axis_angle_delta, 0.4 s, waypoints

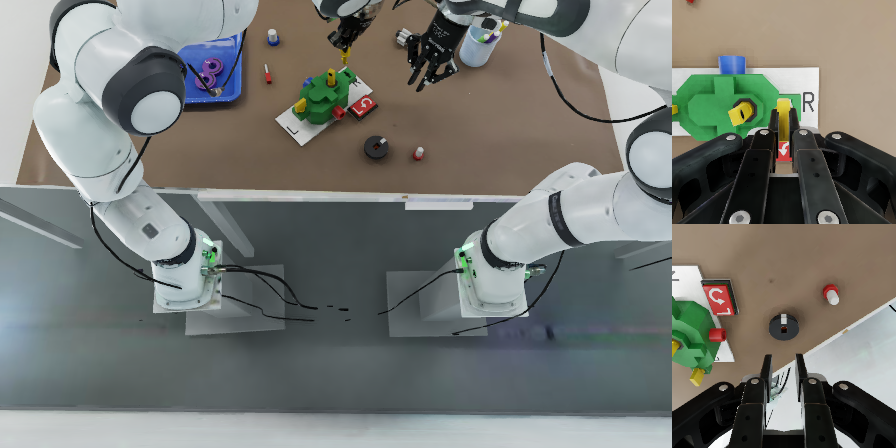R 328 -176 194, -29 30 -91, -74 -67 1, 23. L 446 -13 178, 17 15 -97, 67 -74 0, 10. Camera -281 14 1001, 31 -1 -95, 1 -100 1

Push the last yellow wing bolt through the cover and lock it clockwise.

right position: 0.0 0.0 0.0; rotation: -0.25 0.82 -0.52 0.1; gripper: 2.4
left position: 0.0 -1.0 -1.3; rotation: 0.85 -0.53 0.06 2.0; gripper: 0.0
